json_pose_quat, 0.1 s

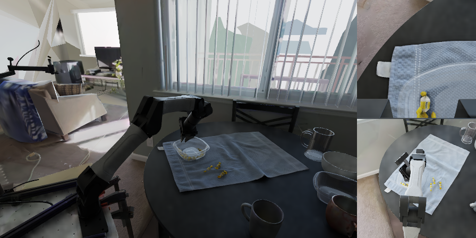R 485 163 96, 1 63 -78, 95 -25 -19, 21. Camera 7 -527 587, 50 77 -40, 84 -54 0
{"arm": {"position": [0.485, 0.163, 0.096], "rotation": [0.266, -0.765, -0.551, -0.198], "gripper": 0.021}}

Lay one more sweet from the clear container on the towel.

{"arm": {"position": [0.500, 0.184, 0.083], "rotation": [0.234, -0.773, -0.552, -0.205]}}
